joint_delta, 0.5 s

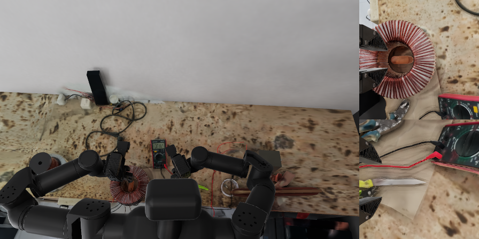R joints -57 -31 82 -110 -145 41 -88, 276 -28 54, 0 0 -100, 48 -88 0, 58. L joints -45 81 -59 -141 158 36 84, 230 241 153, 0 1 -100, -6 -100 -1, 31. Camera -20 -27 1282, 46 2 -89, 6 -100 1

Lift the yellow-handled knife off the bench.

R495508539537549499567476 L496500496500500500499501
